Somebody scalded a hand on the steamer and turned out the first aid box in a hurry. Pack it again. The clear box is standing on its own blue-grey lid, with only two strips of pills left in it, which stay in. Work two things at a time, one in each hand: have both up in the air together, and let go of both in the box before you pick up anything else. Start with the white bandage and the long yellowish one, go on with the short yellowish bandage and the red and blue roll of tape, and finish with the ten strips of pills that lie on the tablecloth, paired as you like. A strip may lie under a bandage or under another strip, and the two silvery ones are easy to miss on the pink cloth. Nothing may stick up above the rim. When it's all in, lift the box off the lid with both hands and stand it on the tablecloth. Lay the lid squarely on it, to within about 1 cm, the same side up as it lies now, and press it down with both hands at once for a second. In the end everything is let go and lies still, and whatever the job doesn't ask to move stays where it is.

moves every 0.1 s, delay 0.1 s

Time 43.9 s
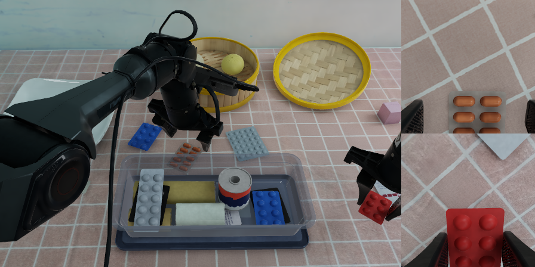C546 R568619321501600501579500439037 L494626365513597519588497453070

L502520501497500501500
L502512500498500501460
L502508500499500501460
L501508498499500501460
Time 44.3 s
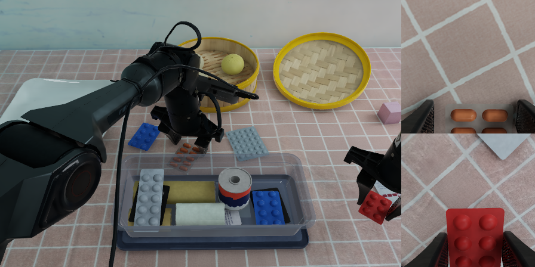C546 R568619321501600501579500439037 L494631366512598516589497454052

L501508498498501501460
L501508498498501501460
L501508498498501501460
L500497497499501500490
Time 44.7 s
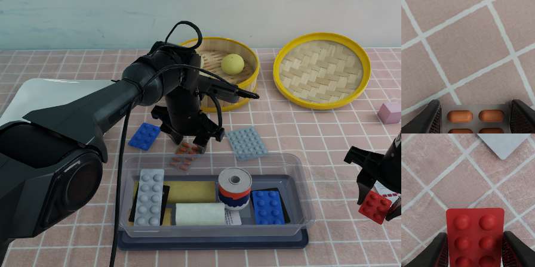C546 R568619321501600501579500439037 L494631366511598516589497454047

L500486497500501500490
L500469497504501498490
L500452498507501496490
L501458500507501496490
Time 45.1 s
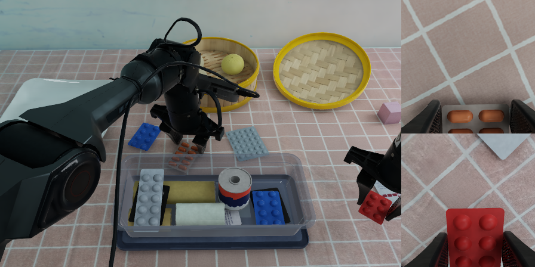C546 R568619321501600501579500439036 L494628365512598516589497454047

L502473502505500497490
L501490501
L501496500
L501496500
